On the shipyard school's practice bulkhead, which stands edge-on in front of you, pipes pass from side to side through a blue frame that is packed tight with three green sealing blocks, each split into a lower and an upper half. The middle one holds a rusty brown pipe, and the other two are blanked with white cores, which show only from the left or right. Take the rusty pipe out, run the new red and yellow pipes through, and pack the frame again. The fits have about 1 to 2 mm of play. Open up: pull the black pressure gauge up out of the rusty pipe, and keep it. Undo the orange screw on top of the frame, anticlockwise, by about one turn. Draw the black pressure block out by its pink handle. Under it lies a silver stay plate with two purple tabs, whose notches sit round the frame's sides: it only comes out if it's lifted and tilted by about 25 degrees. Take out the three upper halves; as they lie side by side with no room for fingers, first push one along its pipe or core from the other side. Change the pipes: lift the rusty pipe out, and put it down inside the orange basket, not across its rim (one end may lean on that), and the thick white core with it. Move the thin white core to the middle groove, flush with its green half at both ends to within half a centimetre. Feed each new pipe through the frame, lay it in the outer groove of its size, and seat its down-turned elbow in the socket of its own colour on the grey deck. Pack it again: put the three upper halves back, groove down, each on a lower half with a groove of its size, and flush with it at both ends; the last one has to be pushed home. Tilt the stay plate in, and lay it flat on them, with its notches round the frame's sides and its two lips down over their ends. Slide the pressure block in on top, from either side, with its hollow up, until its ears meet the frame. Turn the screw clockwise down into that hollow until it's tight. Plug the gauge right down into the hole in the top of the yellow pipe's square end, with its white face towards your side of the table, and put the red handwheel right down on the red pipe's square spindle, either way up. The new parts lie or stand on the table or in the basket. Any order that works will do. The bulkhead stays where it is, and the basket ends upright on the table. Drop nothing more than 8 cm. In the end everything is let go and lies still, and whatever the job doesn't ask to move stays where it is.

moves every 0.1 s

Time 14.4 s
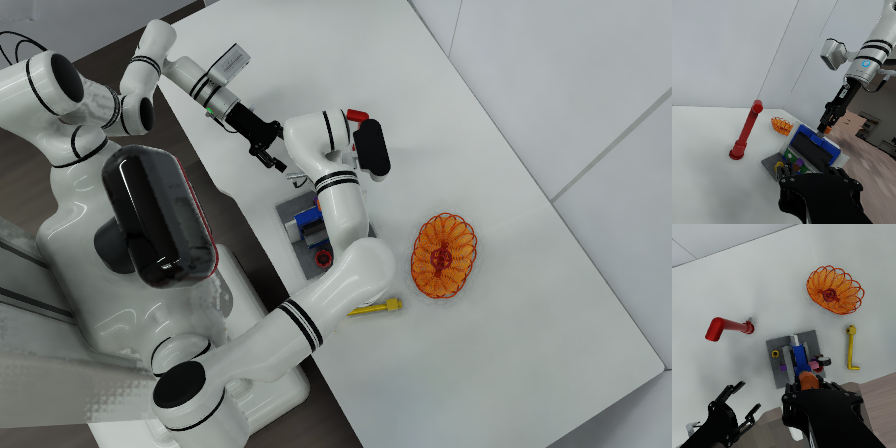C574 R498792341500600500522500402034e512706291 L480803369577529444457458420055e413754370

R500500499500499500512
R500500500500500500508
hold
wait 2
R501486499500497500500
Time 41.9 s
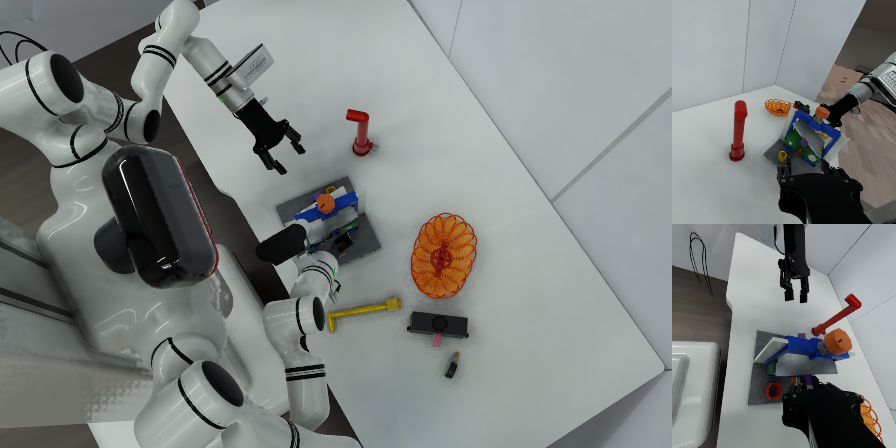C574 R502810331516580558582456537016e496746230 L480804367559555441443475421055e415754368

R503498493 L501502497509507504500e494500503
R508499484 L501502501510506504500
R511500476 L501502500510507505500
R514501470 L502502497510508504500
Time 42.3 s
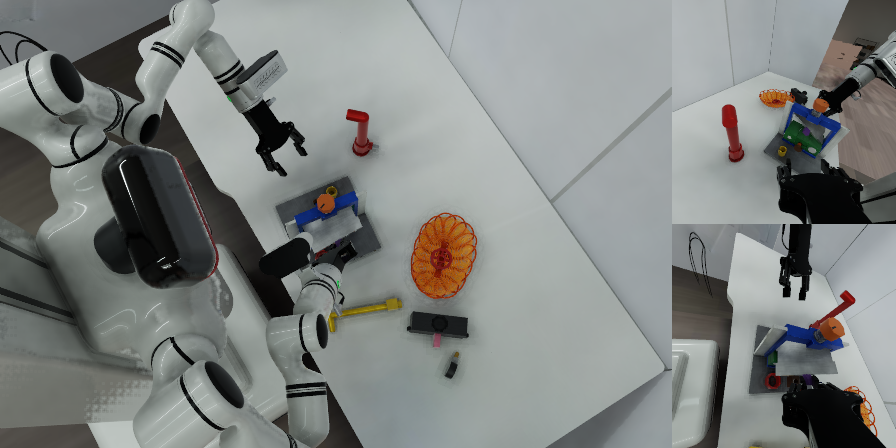C574 R505809325516579559582456536016e496742223 L481805367549566444437483424055e415754368

R515501468 L503502496510508504500e497499506
R515499466498500503490 L503502495509507504500e494498509
R515497464496500507490 L503503499508506503500
R516496466496500508490 L502503499507505503500
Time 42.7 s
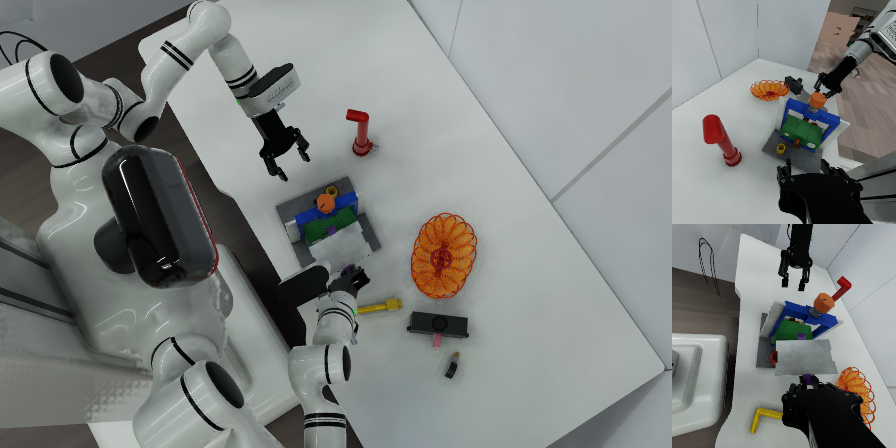C574 R510809312510582557585463538016e501729213 L482806365540575448431488429055e415754370

R517496466495500508490 L504502498507505502500
R517495465494499510490 L504503496507505503500e498497509
R518493466494499510490e531436503 L505503495507505503500e496497512
R521492466495501510490 L505503499507505502500
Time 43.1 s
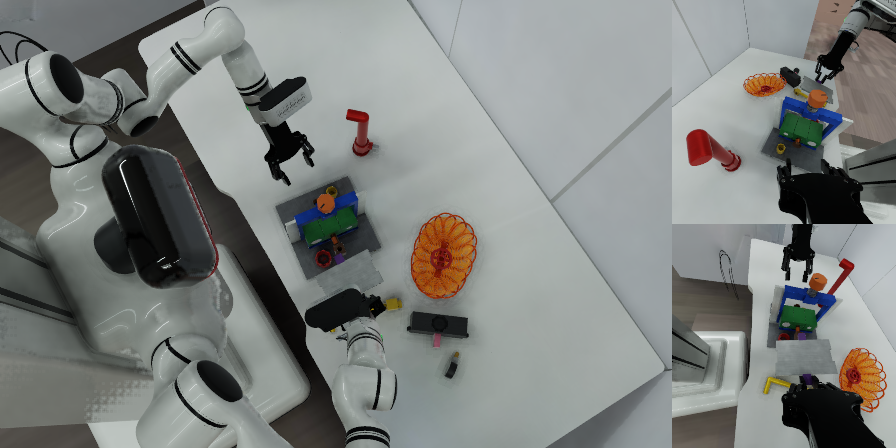C574 R514808298496587550588479543016e511709211 L483808363533582453426491433055e415753373

R521491468495501510490 L505504497507505503500
R520491468495503511490 L506503495507505502500
R514496468496504511490 L507503494507505502500e504496509
R511502465496504511490 L507503494507505503500e504494513
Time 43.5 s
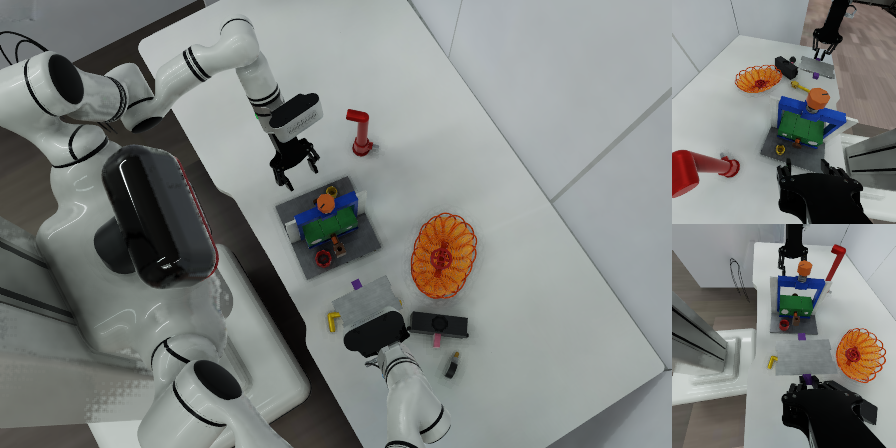C574 R522806284485589544590494543016e513701211 L485809361526587459422494438055e418752374

R510504464496503510490 L507503497507505502500
R509509470498505507490 L507503496507505502500
R508515471498507505490 L506503495507505503500
R508518471499507504490 L506503493507506503500e511492510
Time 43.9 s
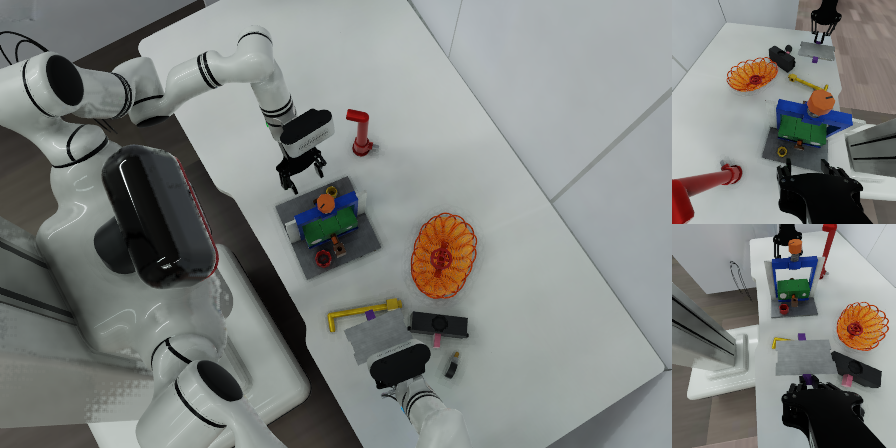C574 R527811271481589542593503536016e510705209 L487811359520592466418497443055e422750376

R505510484500504502490e492514495 L504502496504504502500e504492514
R502514486500506501490e489516493 L505501499504503501500
R505522482501507499490 L505503498506504502500
R506528474500509499490 L506503493506505502500
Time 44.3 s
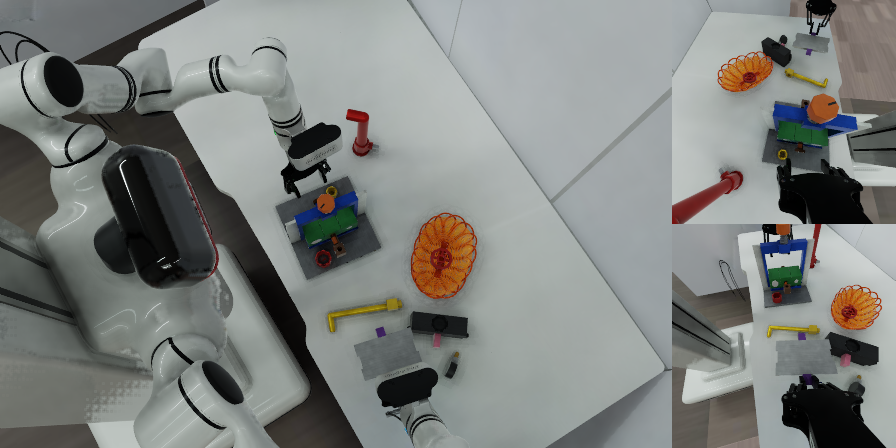C574 R530818263485589543596503528016e506711206 L489812357515595472415498448055e426747379

R503516487501506500490 L504502496504503502500e508493507
R503514490501505500490 L503502496504503502500e509491509
R505515490501505499490 L505502499505504501500
R503517486501506499490 L505502497504504501500
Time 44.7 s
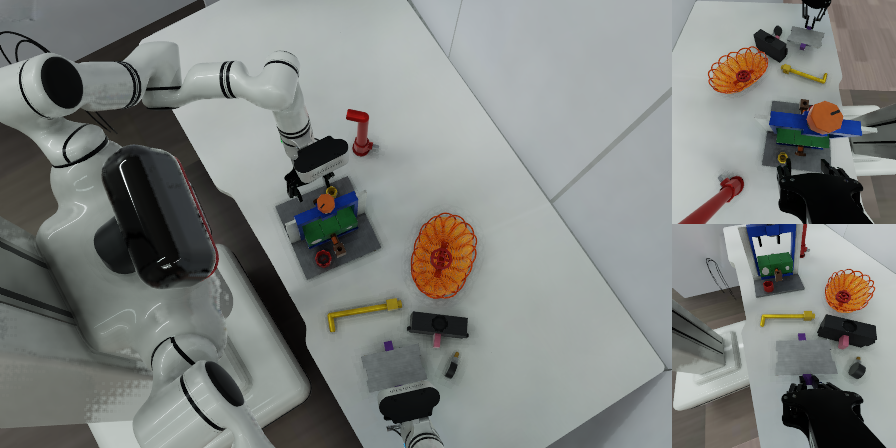C574 R533824257489589545598501521016e503716206 L490813356511597477412499452055e430745380

R502512491501505499490 L504502497504502501500
R502510492501504500490 L503501497503502501500
R502506496 L502501498e507492508
R500506499 L502501498503502501500e508490509
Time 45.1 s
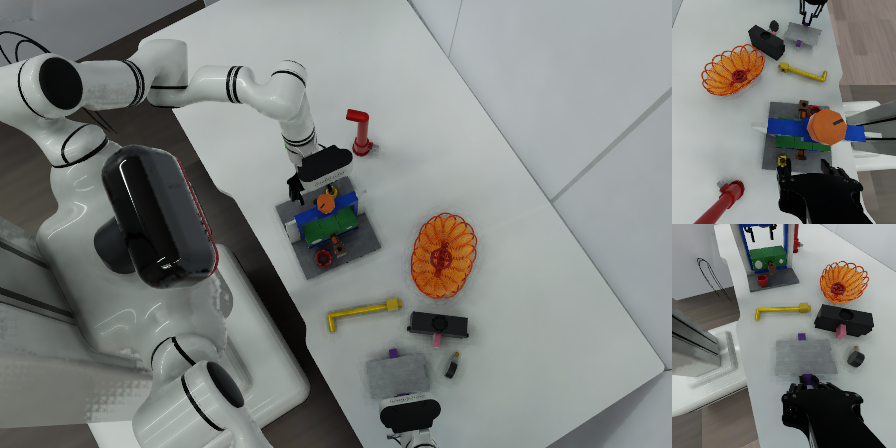C574 R534828254491588546599501517016e502719206 L491814354509598480411499454055e433743380

R499507501500501500490 L504501500504502501500
R500506500 L505501498503503501500
R500506499 L503501497503502501500
R500506499 L503501497503503501500
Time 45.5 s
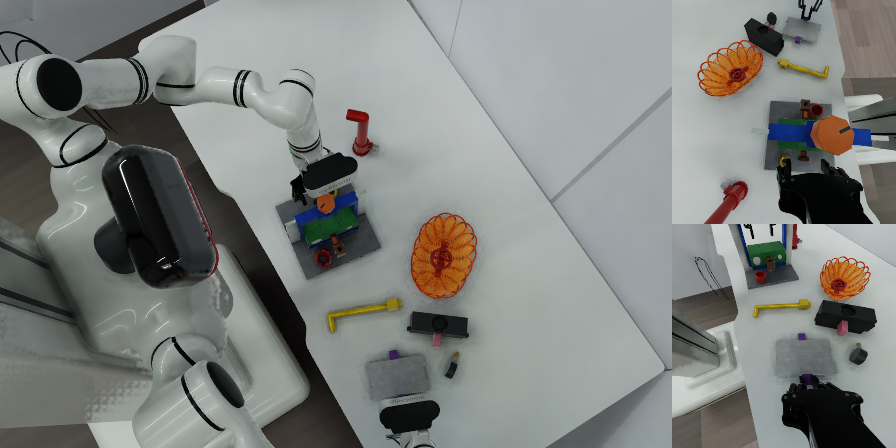C574 R534830254492589546599501516016e501721207 L492815354507599485410500457055e437741381

R499506501 L502501497503503501500e510491503
R500505501501501500490 L503501498502502501500e509491504
R500502501 L503500500
hold
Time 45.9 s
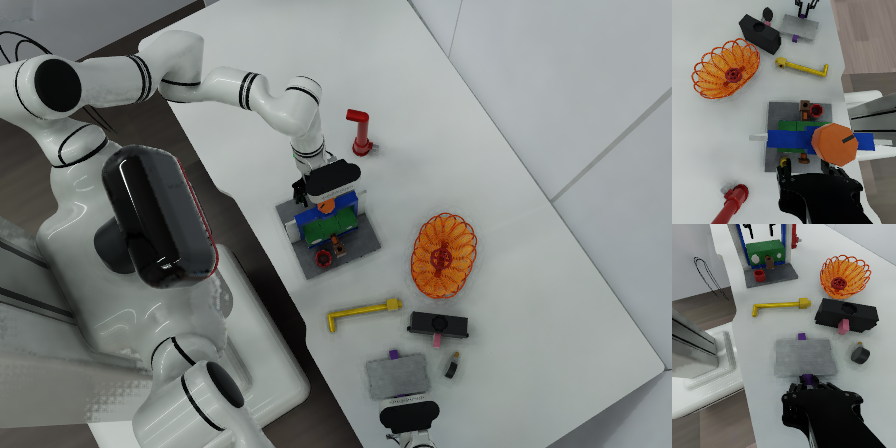C574 R534831254492588546599501515016e501722207 L493815353505599487409499459055e439739381

hold
hold
L501510498
L502520497
L502515493
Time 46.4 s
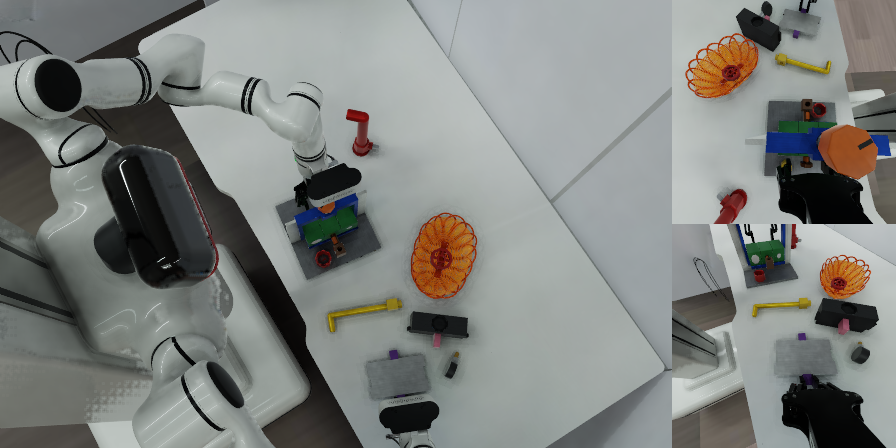C574 R534831254492588546599501515016e501722207 L493819353506599487409500459055e439739380

L504505489
L506501487e510494498
L506500488e510492500
L502498494
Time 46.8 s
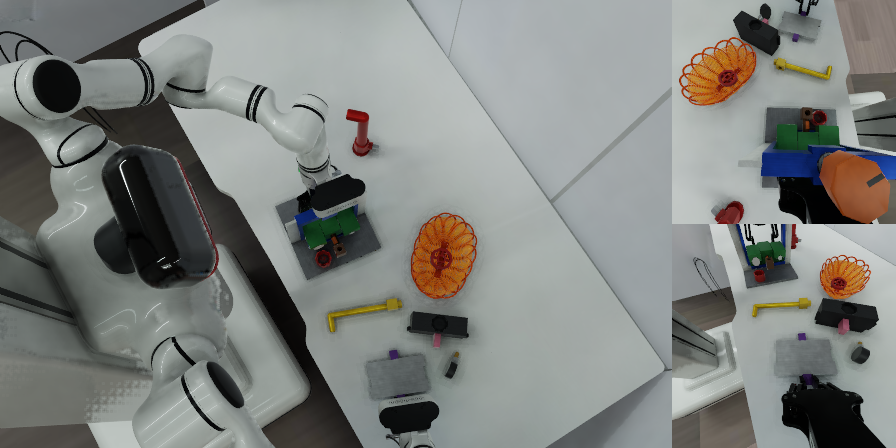C574 R534831254492588546599501515016e501722207 L495820348506599487409500459055e442738379

L498497499
R500500500500500500514 L497498501500500500460
R500500500500500500512 L497500502501500501460
R500500500500500500510 L498500501500500501460
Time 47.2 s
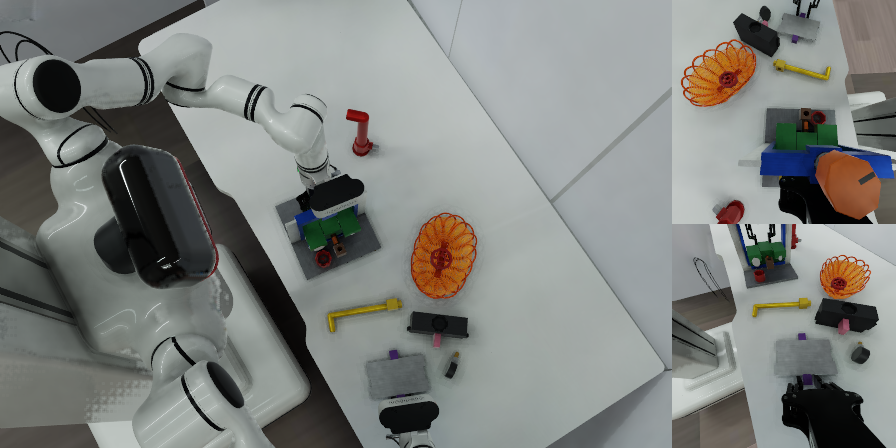C574 R534831254492588546599501515026e501722207 L495819348506599487409500459036e441738379

L499500501500500500465
L499501500500500500465
L499501500500499500465
hold
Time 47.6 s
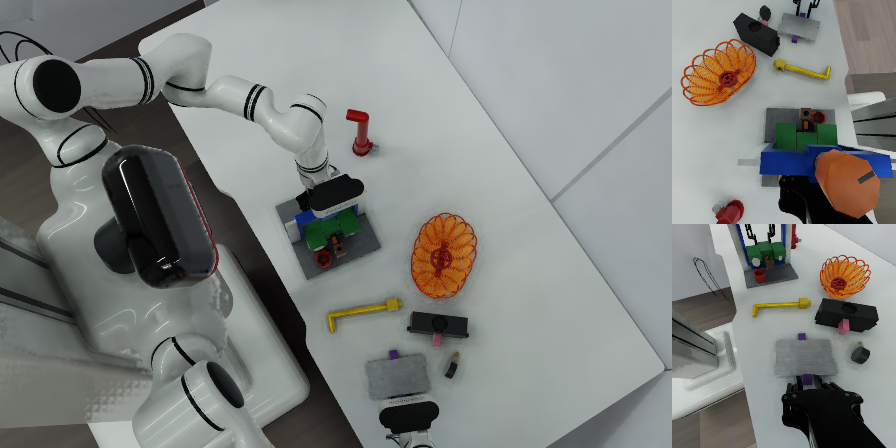C574 R534831254492588546599501515027e501722207 L495819348506599487409500459036e441738380

R501488495
R502476490499502500500
R507474500496510500528 Le503493506
R509478514493516500528 Le504492507
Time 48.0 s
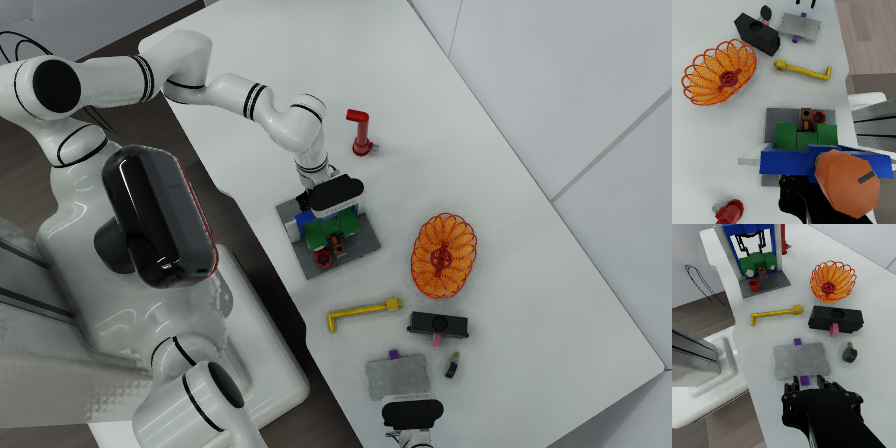C574 R534824256495589545600504504044e502714204 L495820348506599487409500459036e442737381

R509479524493517499518
R513480523492516497500
R514479524492515497500
R516478527493515497500e525472522
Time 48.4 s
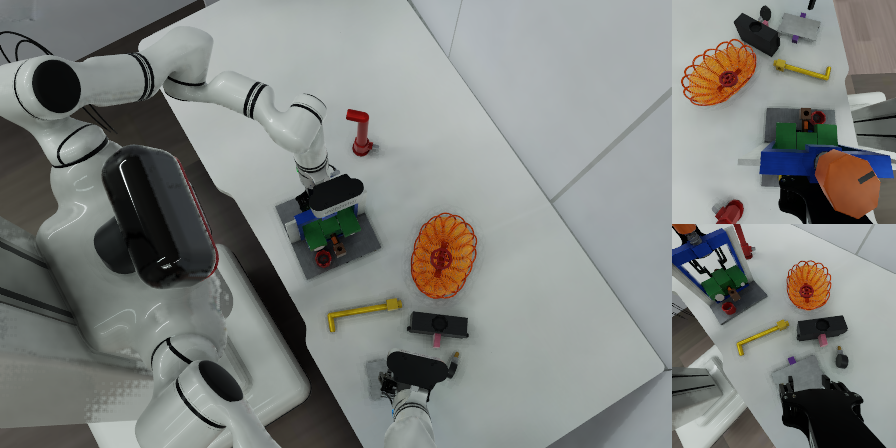C574 R535817266505594534597505475054e510701208 L494820348506599487409500459036e442736382

R518479530494515496500e520484522 L498493503
R512485530495515497500 L497486506e502490511
R510490531497516496500 L495485511e499490515
R509495533499516496500 L494488516
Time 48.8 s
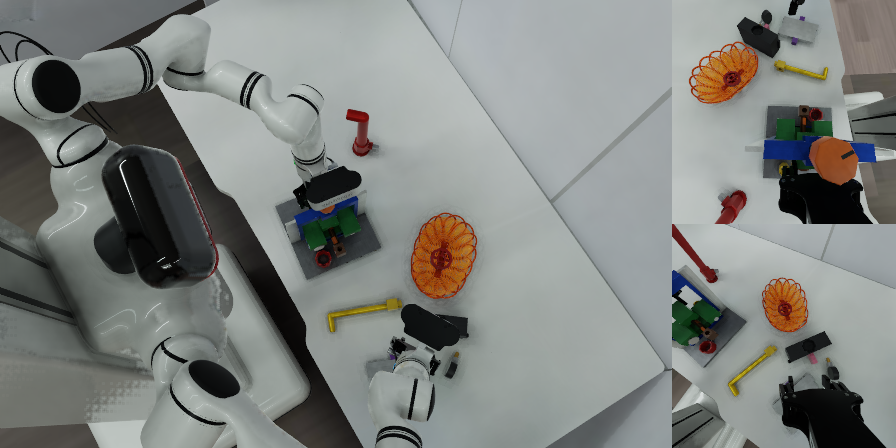C574 R540811278516595527586500449054e517700216 L493815351506599487409500459036e441734386

R507501531500516496500 L491493521
R506503531501516496500 L489495525
R504504532502516496500 L485496528
R505504532502517496500 L483496529
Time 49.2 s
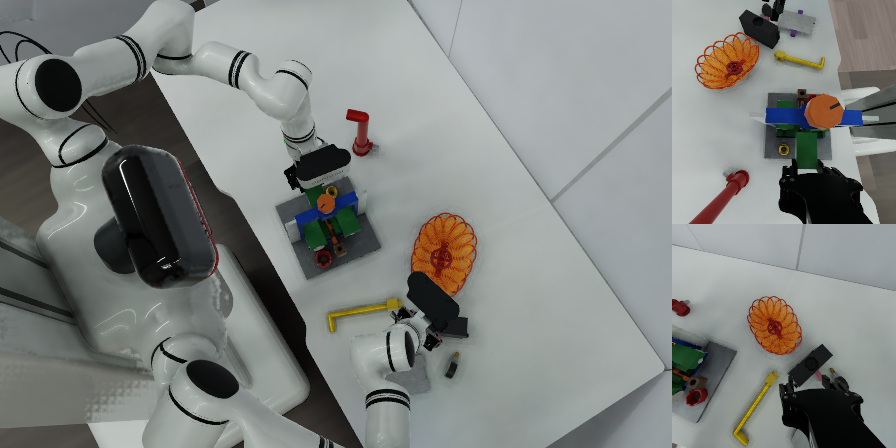C574 R543812290528593522569497428054e519711224 L488813361506599487409500459036e435733392

R504505533502517497500 L482502527
R504505533502518496500 L483507525
R504504533502518496500 L484516522
R503504534503517497500 L485522521e480510500
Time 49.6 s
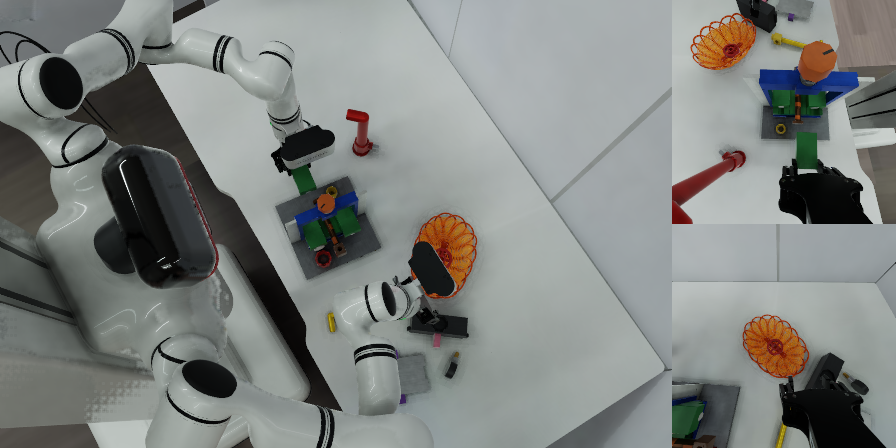C574 R546814302538591516546496411054e519723239 L481818371506599487409500459036e427734396

R504503533503518496500 L487525517e484511496
R503504533502518496500 L491525511
R502503532502516497500 L494521506
R501502528502513498500 L496515505
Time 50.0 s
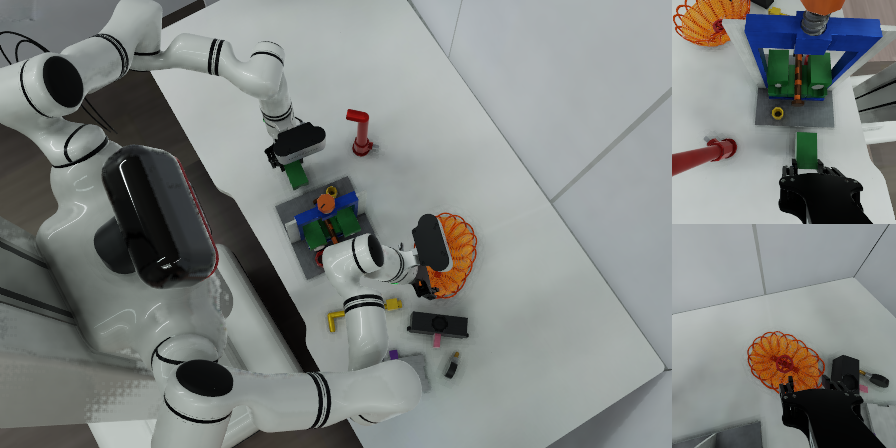C574 R548816314545589508521498402054e516730255 L477827376505599487409500459036e422737395

R501502521501510498500 L498511503
R500501513501505498500 L500506501
R500500511501505499500 L501504500
R503501509500506499500 L501504499
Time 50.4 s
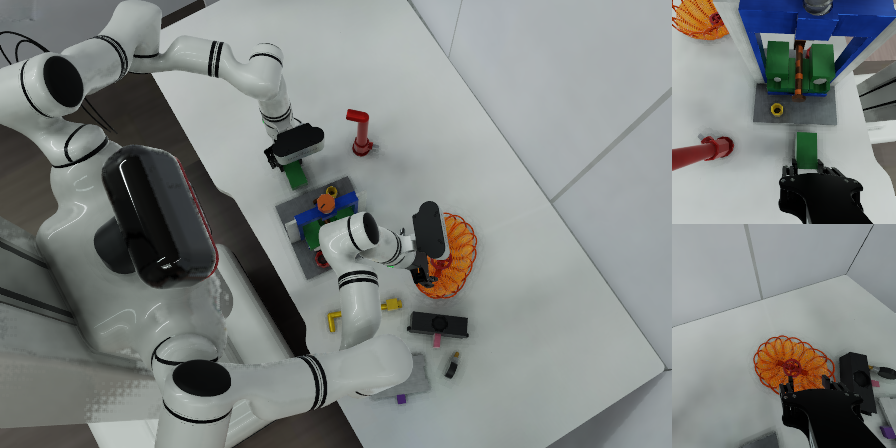C574 R549817319548588504511499401054e514732264 L477830376505599487409500459036e421738394

R501500511500505499500 L500504500
R500500509501504499500 L501503500
R501500507501504499500 L501502500
R502500506500504499500 L501502499
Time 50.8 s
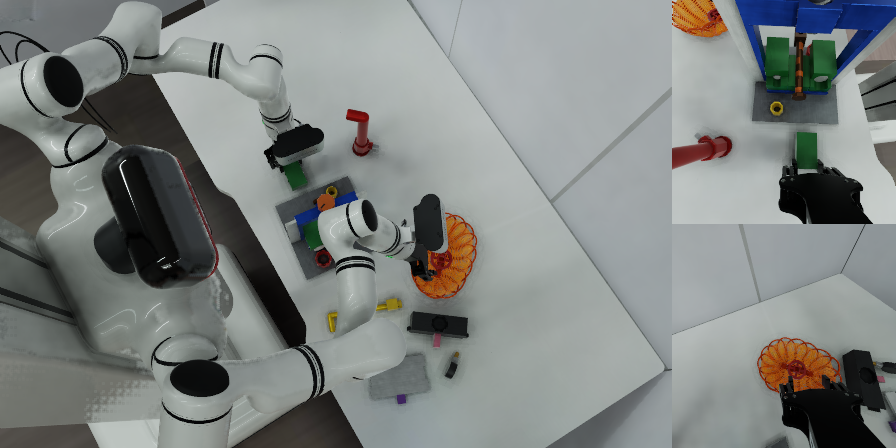C574 R549817322549587502505499400054e512732269 L477831377505599487409500459036e421738394

R501500507500503499500 L501502499
R501500507501503499500 L501502500
R501500505501503499500 L501502500
R501499503
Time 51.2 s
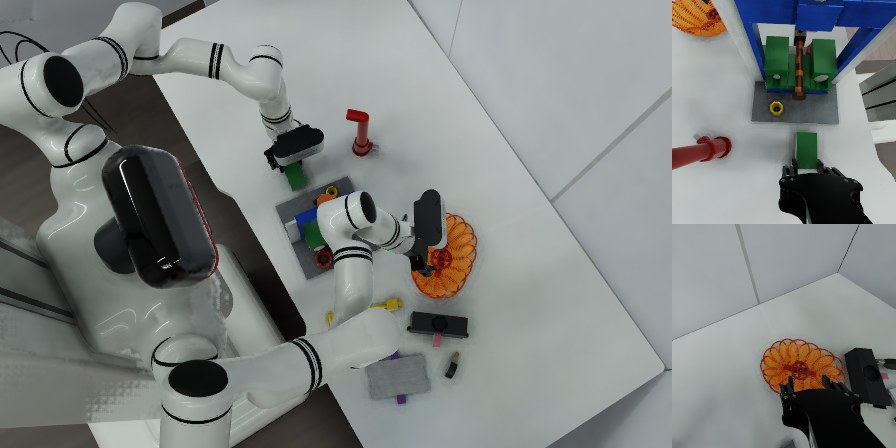C574 R549817324550587500501500400054e510732272 L477831377505599487409499459036e421739394

R501499502
R502499501
hold
hold
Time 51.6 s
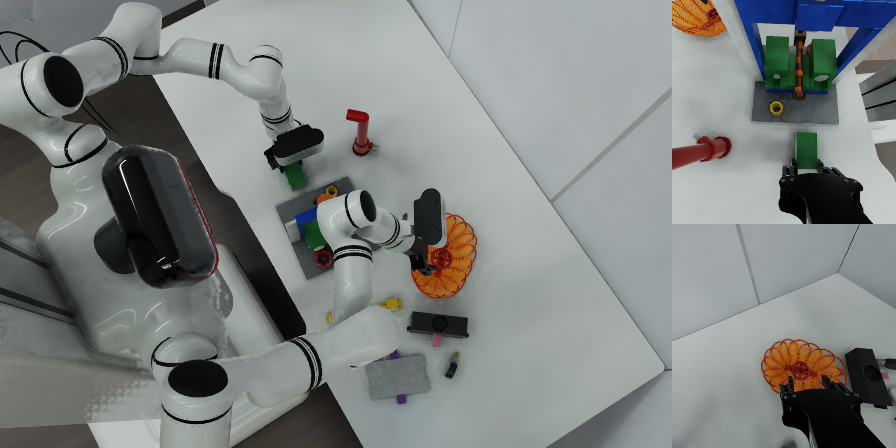C574 R550817324550587500500500400054e510732273 L477831377505599487409499459036e421739394

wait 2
R503504500
R505509500
R506511500
R505511500500501500500
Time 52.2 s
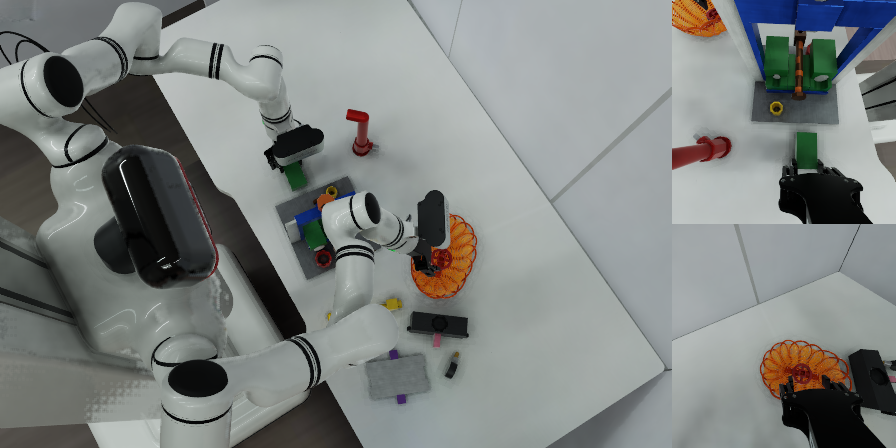C574 R552820324550587500500500400054e509733274 L477831377505599487409499459036e421739394

R506511500
R505511501
R505511501
R505511500500501500500e498497509
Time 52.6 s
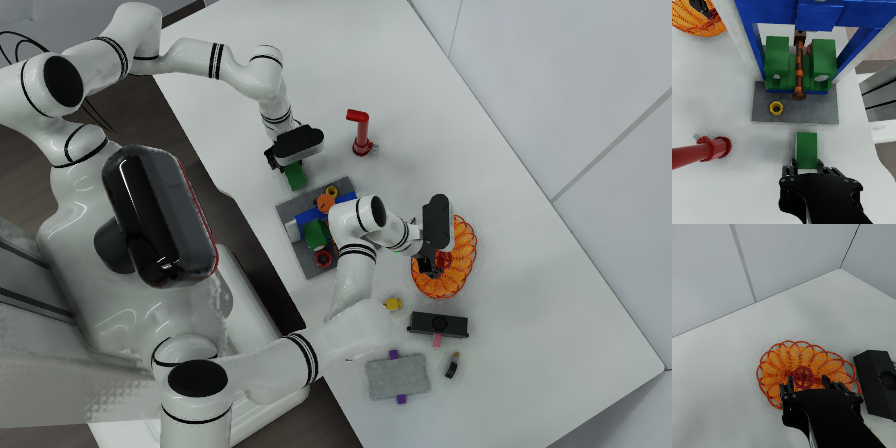C574 R555825323550587499499500400054e508733276 L477831377505599487409499459036e421739394

R506511500e498496510
R506510502
R505509502
R503509501
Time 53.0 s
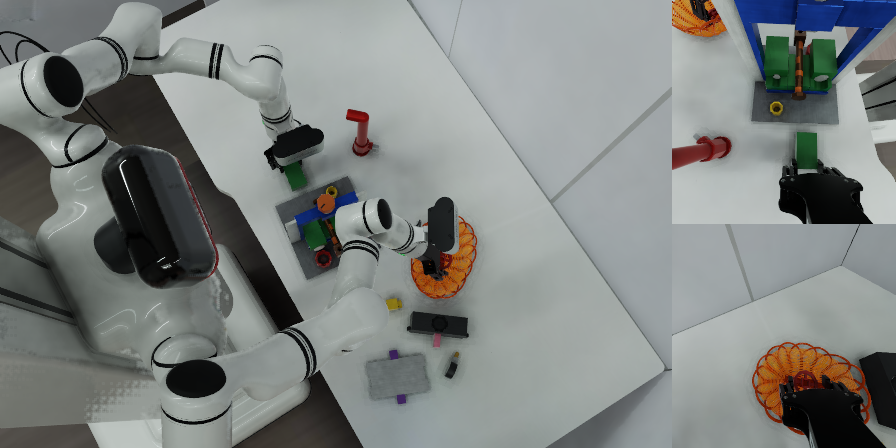C574 R557829323550586499498500400054e506733278 L477831377505599487409499459036e421739394

R501506501
R499502501
R499500501500500500460 L501501500500501500514
R500500500500500500460 L501501500500501500511
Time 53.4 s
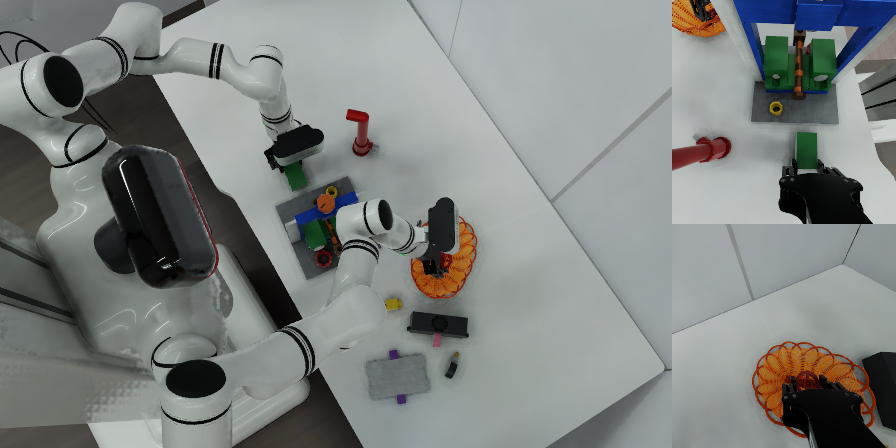C574 R557830324550587499498500400045e506733279 L477832377505599487409499459041e421739394

R500500500500500500460 L501501500500500500510
R500500500500500500460 L502499499
R500500500500500500460
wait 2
R500485500
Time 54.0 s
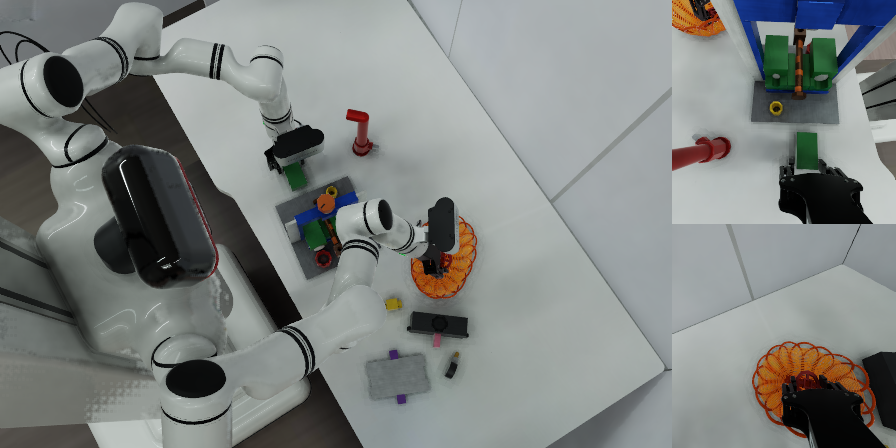C574 R557829324550587499499500400045e506733279 L477832377505599487409499459046e421739394

R500470500
R505476497
R503479500499497499490
R495475510499491500490
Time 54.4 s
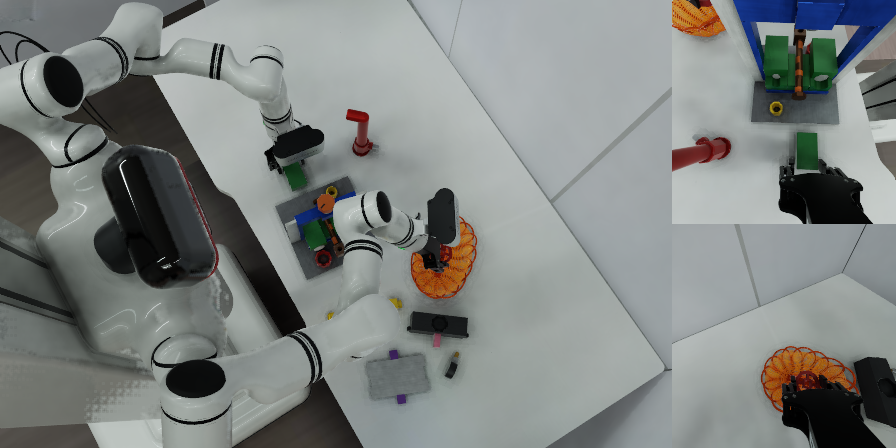C574 R555819326550587501503500400045e511729276 L477832377505599487409499459046e421739394

R494478517500485500490
R494485518500483499490
R491490519500483500490
R490490520500482500490e509489496
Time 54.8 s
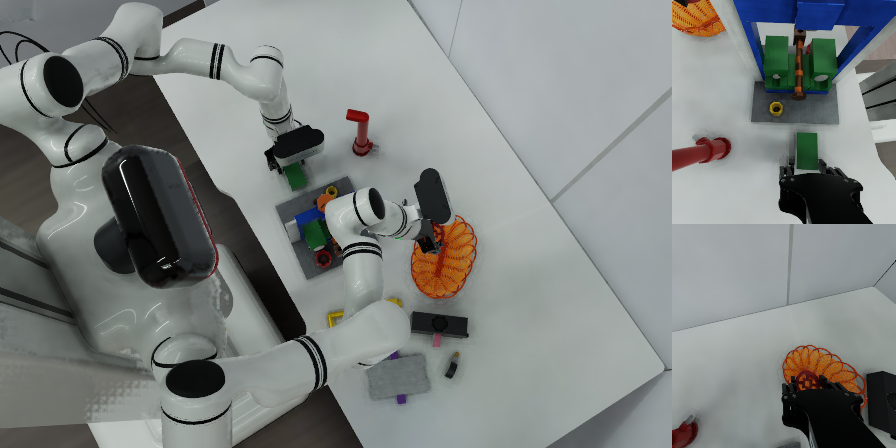C574 R551814334548587514528500404045e514726273 L477832376505599487409499459046e421739394

R491489521501482500490
R492488522501482500490
R492491520500483499490
R491494520500482499490
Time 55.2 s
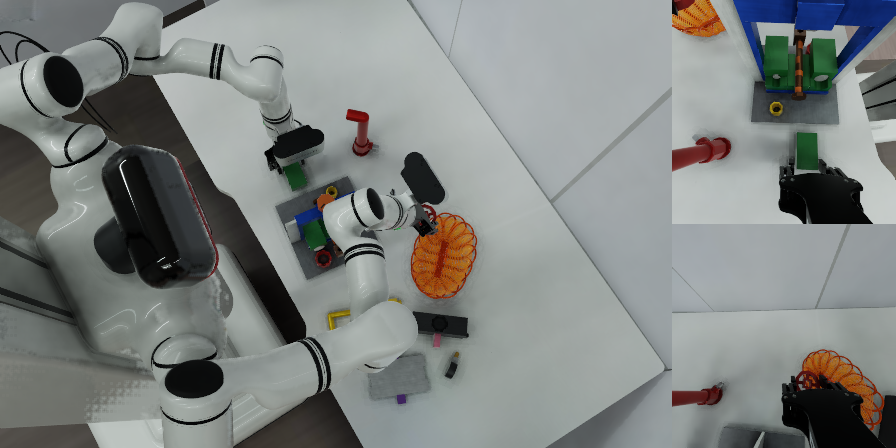C574 R546810343542587526553499415045e517723272 L477832376505599487409499459046e421739394

R491501519501482500490
R493505517501483500490
R493513513500483500490
R494517513500482500490
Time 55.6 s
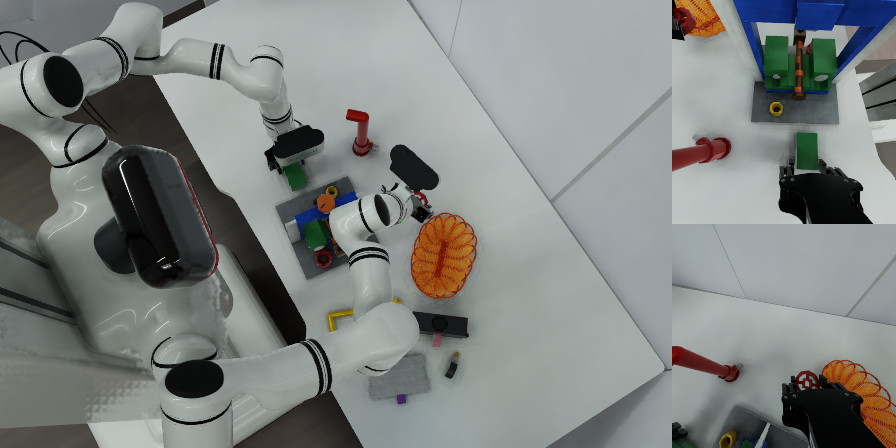C574 R543813351534586537574499433045e517723271 L477832376505599487409499459046e421739394

R493521512500482501490
R490522514501483501490
R490522513501484501490
R490520512500485502490
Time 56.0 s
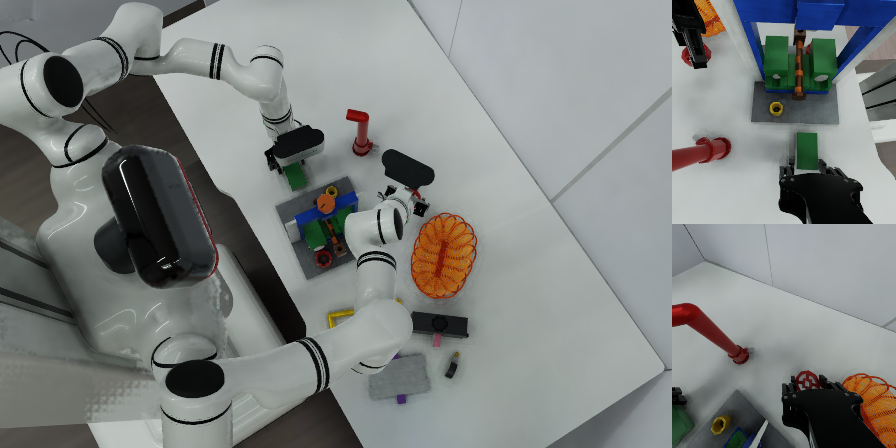C574 R540822355524587544589499455045e515725272 L477832376505599487409499459046e421738394

R493513509501490502490
R494510508501494501490 L500495501
R495512505500494501490 L500491501
R495511504500495501490 L500491502
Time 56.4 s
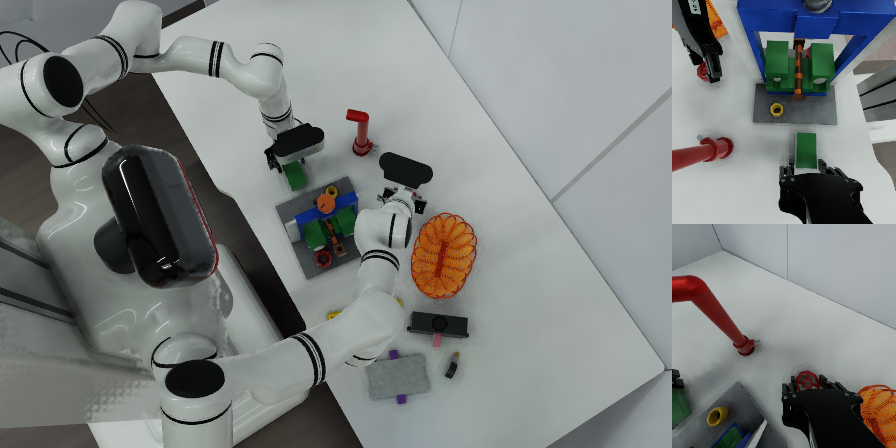C574 R539827357518587546594499465045e512727275 L477830376505599486409499459046e421738394

R495507505501497501490 L499494502
R497506503 L499494502
R499505501 L499494502
R499505500 L499495502
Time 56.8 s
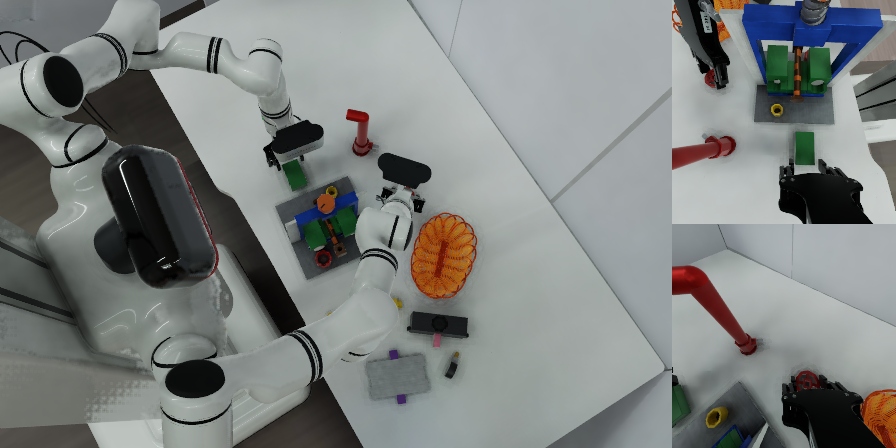C574 R538829359516587547595500467045e511729277 L477827377505599486409499459046e421737395

R499505500 L499495501
R499505500 L499494501
R499505500 L500495502
R499503500 L500497502
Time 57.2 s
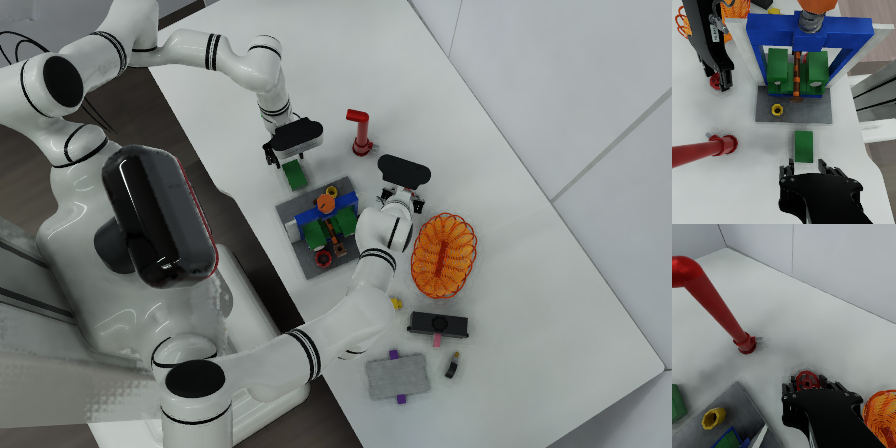C574 R538831359516587547595500467045e509730277 L477825377505599486409499459046e421736396

R499502500
hold
hold
hold
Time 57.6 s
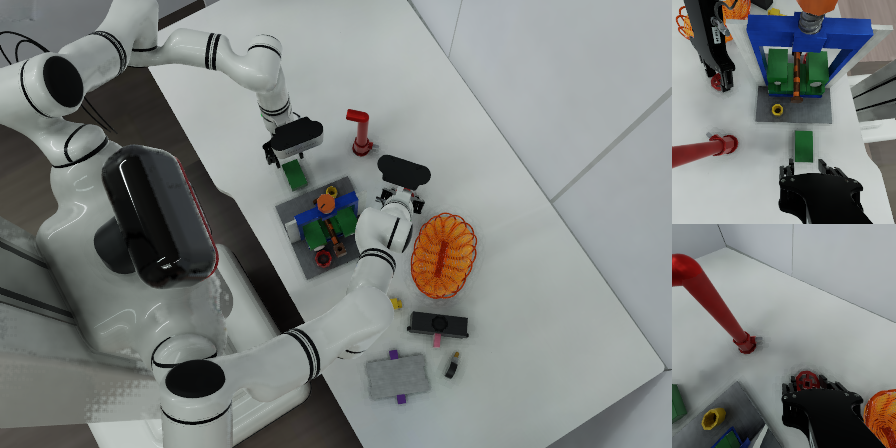C574 R538831359516587547594500467045e509730277 L477825377505599487409499459046e421736396

R499500500500500500514
R499500500500500500511
R500500499500500500509
hold
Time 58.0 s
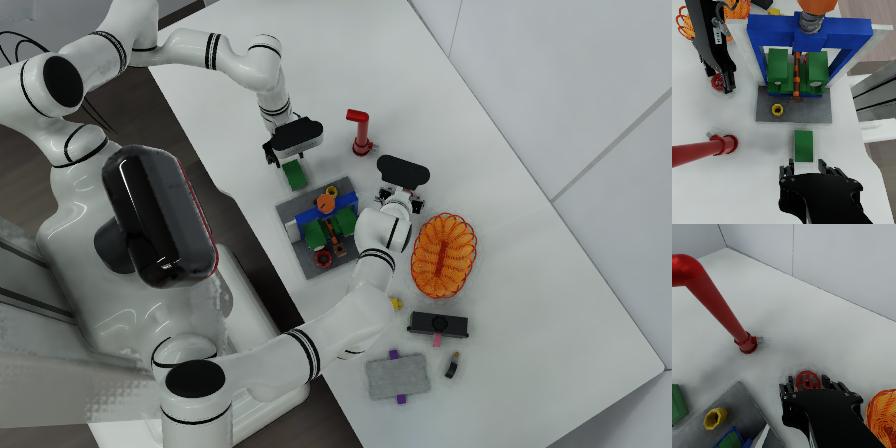C574 R537831359516587547594500467054e510730277 L477825377505599487409499459046e421736396

hold
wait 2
R498485491500498500500
R495471481500496500500
R505467469500489498500
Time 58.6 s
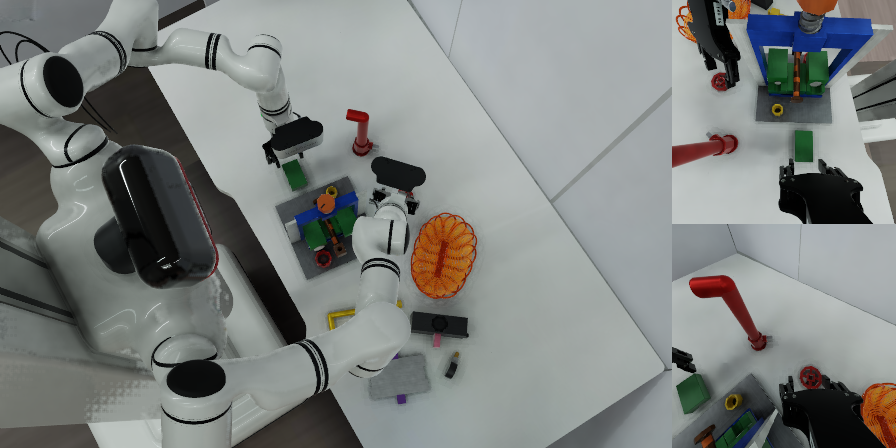C574 R534824355512586549596501474054e516726269 L477825377505599487409499459046e421736396

R510470464499483498500
R503475465499484500493
R495477471500484501493
R485485475500483501495
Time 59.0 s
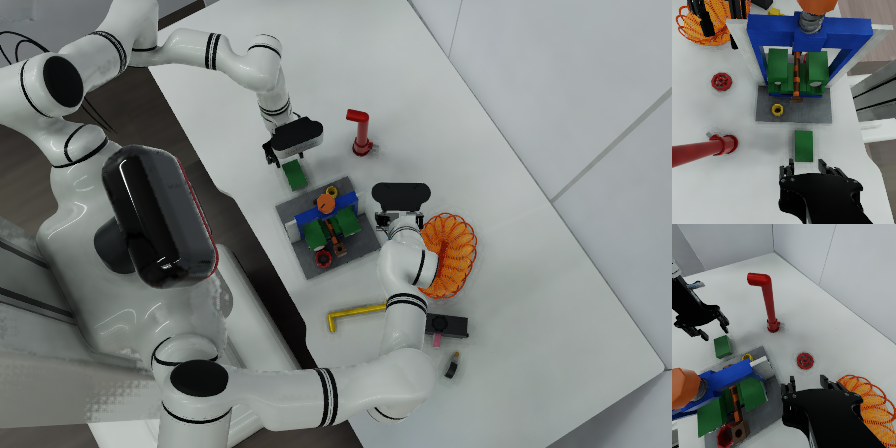C574 R532814343500587550600500501048e522718255 L477825377505599487409499459046e421736396

R479490479500483501500
R471496485499483501500
R472499489500487501500
R475500493500489501500
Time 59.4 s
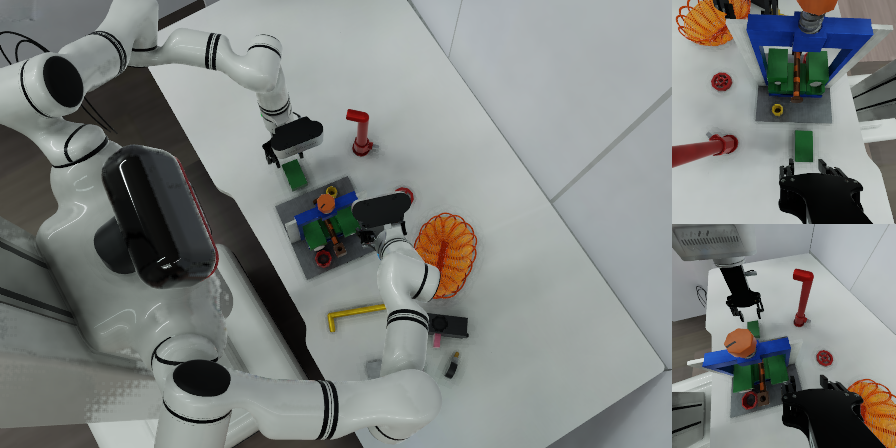C574 R521812337488587549597500524048e523718249 L477825377505599487409499459046e421736396

R487501495500494500500
R489500498500495500500
R488500497500494500500
R487500496500495501500
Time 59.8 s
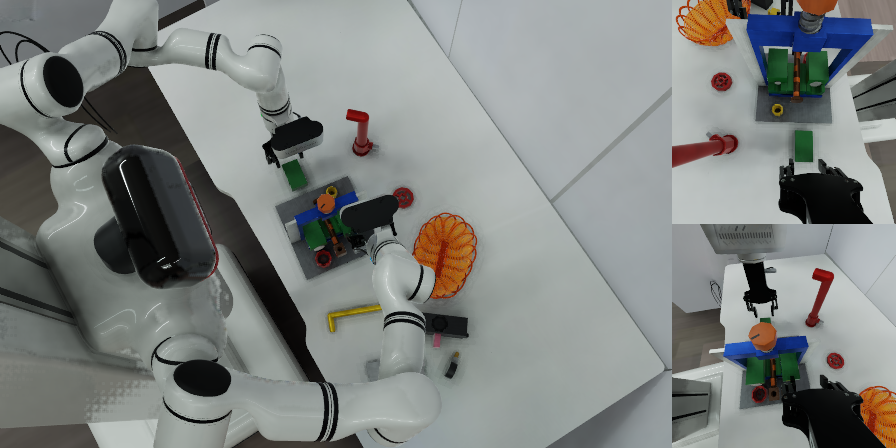C574 R516812336484586548595500532048e523718249 L477825377505599487409499459046e421736396

R489501497500496501500
R492501498500496500500
R492500499500497500500
R491500499500497501500
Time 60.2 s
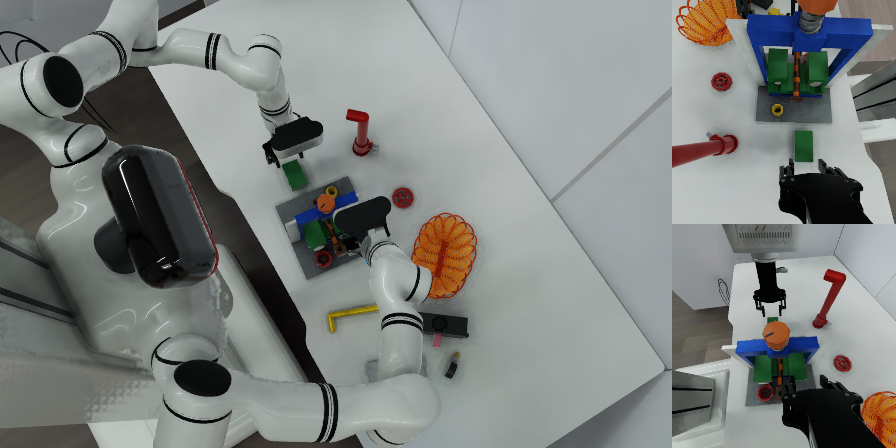C574 R513812335481586547593500537048e523718248 L477825377505599487409499459046e421736396

R493501498499497500500
R493501498499497500500
R493500500500497500500e498506499
R495500500e497506498
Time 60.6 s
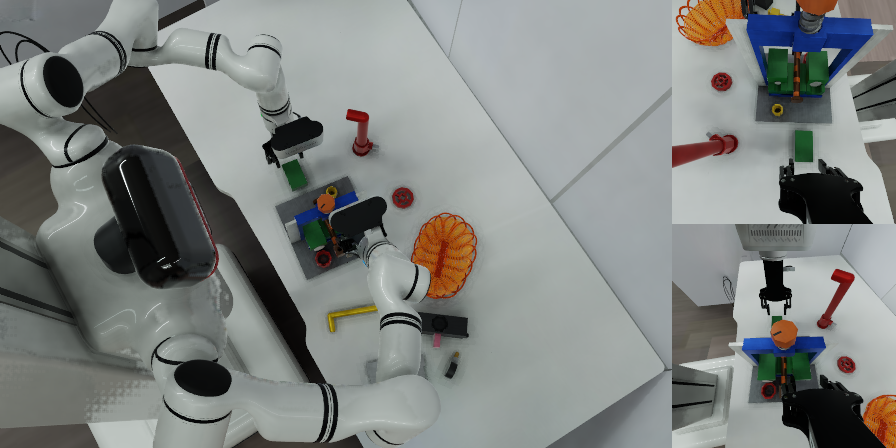C574 R512812334480587546592500540048e522719248 L477825377505599487409499459046e421736396

R496501500
R497500500
R498500501
hold
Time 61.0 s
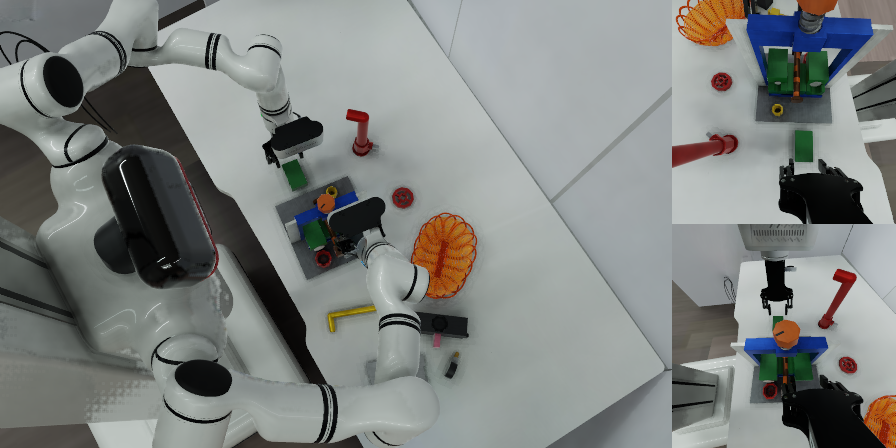C574 R511812334480587546592500540048e522720248 L477825377505599487409499459046e421736396

hold
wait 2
R499508504
R497516508
R495516508
